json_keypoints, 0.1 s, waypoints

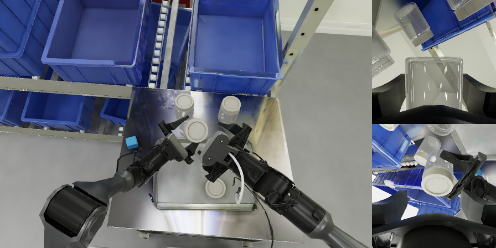R 334 -2 252, 68 47 -57, -73 52 -44, 85. L 414 58 156, 74 -67 -3, 58 62 52, 74. Camera 73 58 819, 48 3 -88, 7 -100 1
{"right": {"points": [252.3, -58.7, 319.5, 372.0, -29.6, 274.9, 295.0, 25.3, 228.4]}, "left": {"points": [325.4, 138.8, 159.2, 441.8, 87.7, 180.9, 387.0, 28.9, 131.3]}}

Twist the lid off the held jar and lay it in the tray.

{"right": {"points": [251.3, -56.8, 320.4, 371.8, -27.1, 278.2, 295.2, 27.9, 230.4]}, "left": {"points": [320.4, 133.6, 168.4, 429.1, 73.7, 190.1, 384.9, 27.4, 147.1]}}
